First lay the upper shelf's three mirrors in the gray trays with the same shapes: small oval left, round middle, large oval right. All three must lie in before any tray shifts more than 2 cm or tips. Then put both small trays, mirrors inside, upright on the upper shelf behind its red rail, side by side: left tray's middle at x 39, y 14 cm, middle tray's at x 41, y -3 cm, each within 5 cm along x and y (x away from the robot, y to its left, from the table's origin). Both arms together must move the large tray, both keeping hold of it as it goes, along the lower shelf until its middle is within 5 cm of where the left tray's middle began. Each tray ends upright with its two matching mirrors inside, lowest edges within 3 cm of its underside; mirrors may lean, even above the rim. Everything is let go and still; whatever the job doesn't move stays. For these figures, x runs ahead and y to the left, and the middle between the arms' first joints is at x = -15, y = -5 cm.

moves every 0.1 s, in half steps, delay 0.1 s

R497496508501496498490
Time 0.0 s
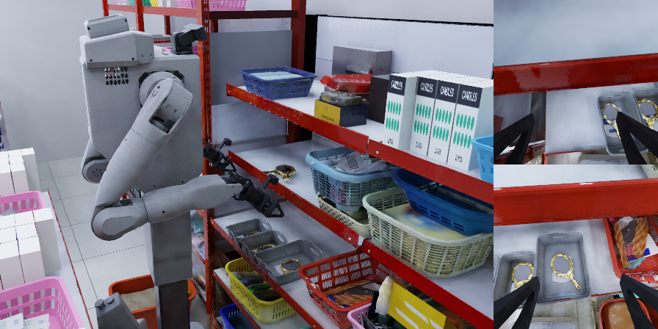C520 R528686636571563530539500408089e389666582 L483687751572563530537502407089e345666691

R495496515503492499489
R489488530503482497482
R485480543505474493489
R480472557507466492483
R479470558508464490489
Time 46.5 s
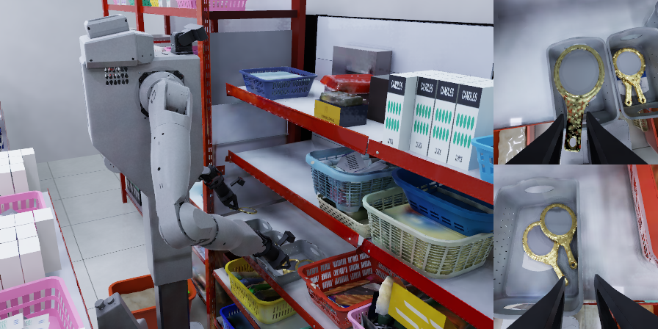C520 R538739628557571542548514413032e452646529 L489728718549585519534502406024e355671728

L525566496494488511490e542526443
L522566497495488509490
L516552497495492507490
L510558497496494505490
L507564498496494505490
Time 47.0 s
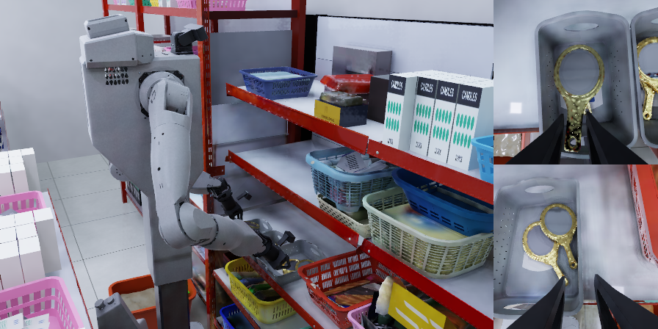C520 R538739628557571542548514413032e452646529 L492743719541589520541502409024e364676719

L506546500498496506490e519508477
L505540498499496504490e518508474
L509540493497496501490
L500546494
L496538499
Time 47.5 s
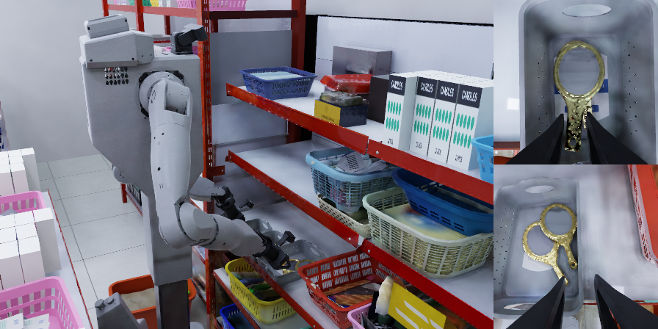C520 R538739628557571542548514413032e452646529 L495753720539590521545501410024e368678716

L494526498
L495520496
L493514495499500504514
L491512495499500504514
L491510495499500504513
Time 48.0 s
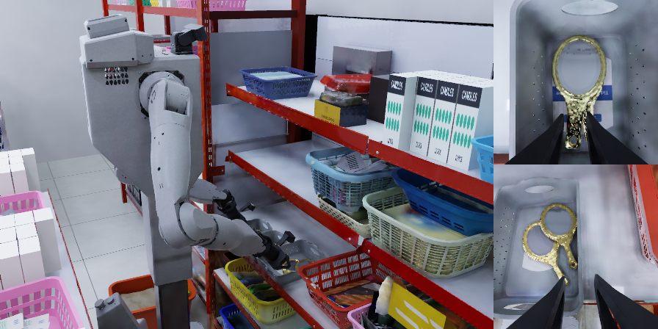C520 R538739628557571542548514413032e452646529 L495757720538590521544502410035e369678716

L496504494
L498484495
L498466495
L498444495
L499432497
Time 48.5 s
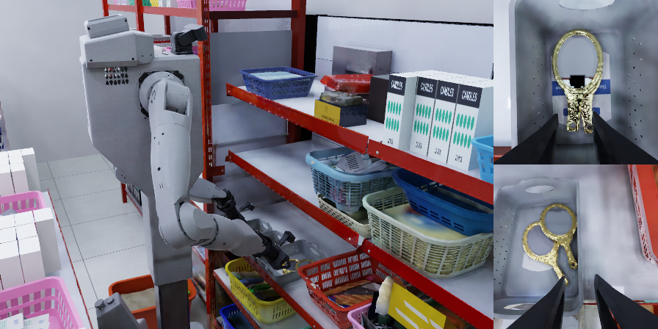C520 R538739628557571542548514413032e452646529 L495752719537590520544502410037e368678715

L499440497e487496472
L498450493e489498471
L497474490
L496494494
L497502497
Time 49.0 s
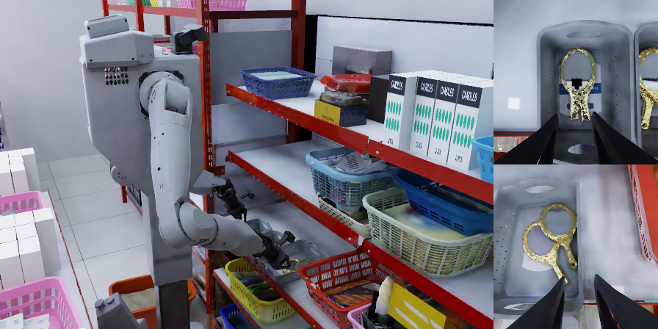C520 R538739628557571542548514413032e452646529 L495741720538590520544501410037e366678712

L497502497
hold
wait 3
L501500509500500494500
L504498518501498485500
L506496536503498473500
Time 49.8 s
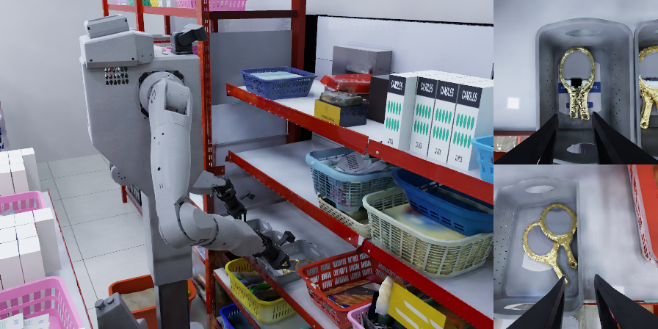C520 R538739628557571542548514413032e452646529 L495741719540590520545500411037e365677713

L505494551505498468500
L504494559506498464500
L504492559506498464500
L504498554506498466500
L503504550504498470500
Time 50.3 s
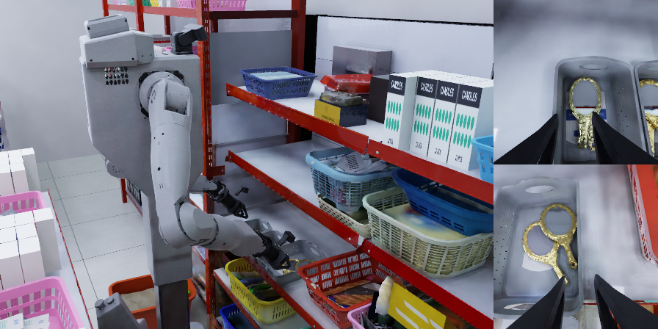C520 R538739628557571542548514413032e452646529 L499739731567571523545487412037e358673723

L507524534505498480500
L510540519504500489500
L514550507
L522546499e530516481
L522530499e526514482
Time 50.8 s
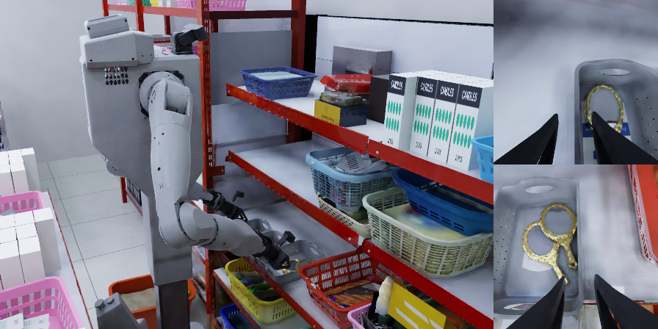C520 R538739628557571542548514413032e452646529 L498749736572565525544485412037e357673725

L517518495
L511506500501500498463
L507498505501500498463
L505496504501500498477
L504496501501500498495
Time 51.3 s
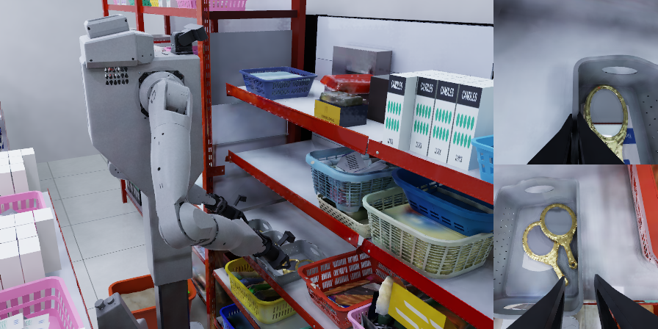C520 R538739628557571542547514413032e452646529 L501752735572564525544484412004e360674723

L504496501
L502498501
L502482501
L504466501
L504442501
L504426501
L501450503
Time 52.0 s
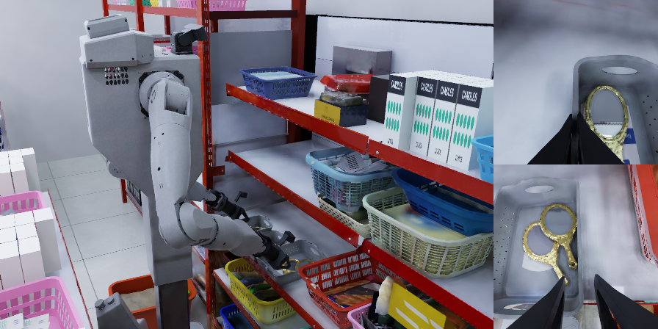C520 R538739628557571542547514413032e452646529 L502745735573564525544484412004e359674723

L499482502
L497502501
L497502501
hold
hold
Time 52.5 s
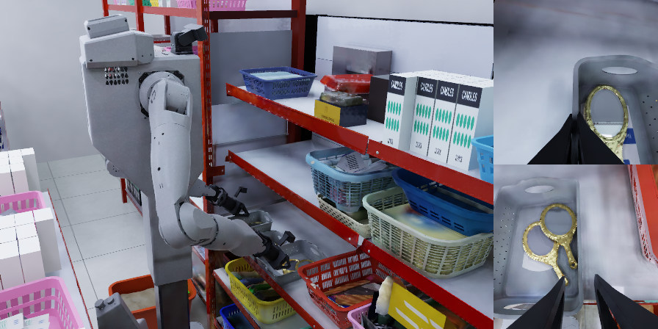C520 R538739628557571542547514413032e452646529 L502741735573564525544484412004e358673724

hold
hold
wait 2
L494490500
L487480500
L475456499
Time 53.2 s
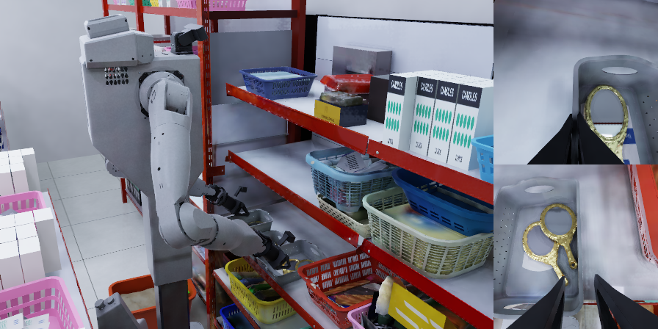C520 R538739628557571542547514413032e452646529 L501739735573563524544484412004e355672724

L463440502499500502496
L451420502
L445408500497500503496
L439404497
L440402496
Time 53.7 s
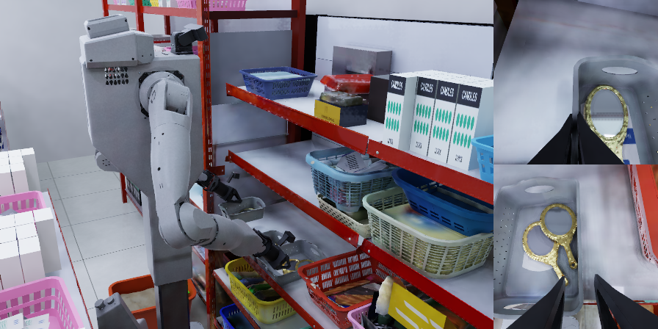C520 R538739628557571542547514413032e452646529 L490719736572565524544483412004e344665726

L442404496497502501496e436456490
L444404497e439458487
L455400497
L467396492501500498496
L479394493502500494496
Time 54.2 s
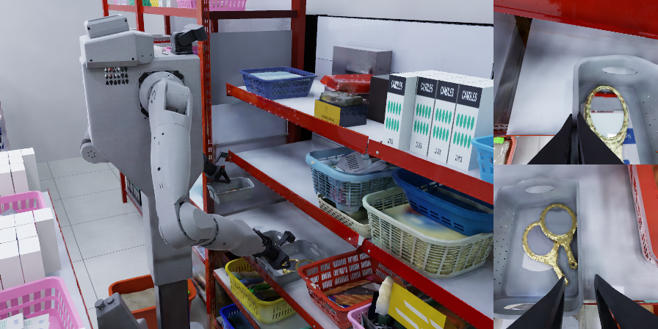C520 R538739628557571542547514413032e452646529 L478695735571566523544483412004e331657725

L490388499505500493496
L498386499505500491496
L501384496505500491496
L509394505505498491496
L519402511503498491496
